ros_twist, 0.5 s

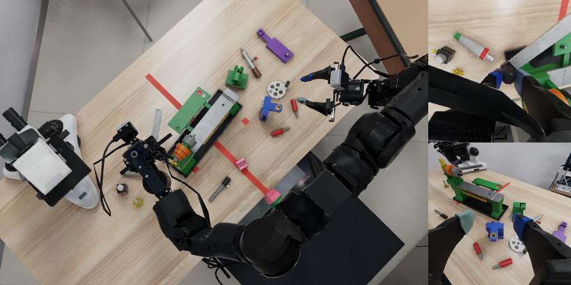R 213 -229 216, 76 61 -23, 62 -78 -2, 53. L 385 182 144, 18 -18 -97, -12 -98 15, 16. Camera 67 239 1402, 17 -16 -97, -69 -72 0

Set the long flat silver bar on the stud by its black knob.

right_twist: {linear: {x: 0.000, y: 0.000, z: 0.000}, angular: {x: 0.00, y: 0.00, z: 0.00}}
right_gripper: {position: 0.054}
left_twist: {linear: {x: 0.047, y: -0.091, z: 0.006}, angular: {x: 0.13, y: 0.01, z: -0.29}}
left_gripper: {position: 0.000}
